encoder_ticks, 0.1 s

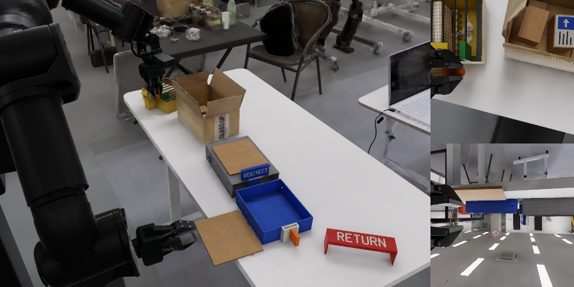R joints -9 -49 89 -109 -2 60 -85, 259 -234 53, 100 -5 1, -1 0 100, 31. L joints -74 76 -102 -95 18 30 -51, 391 450 78, 2 -8 -100, -96 -29 0, 12. Camera 39 -869 761, 34 75 -56, 91 -42 0
1943,1489,3056,808,2023,2726,1076,31,1203,2908,892,972,2256,2389,1470,12

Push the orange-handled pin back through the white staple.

1943,1489,3056,808,2023,2726,1076,30,1203,2911,891,978,2254,2379,1468,10
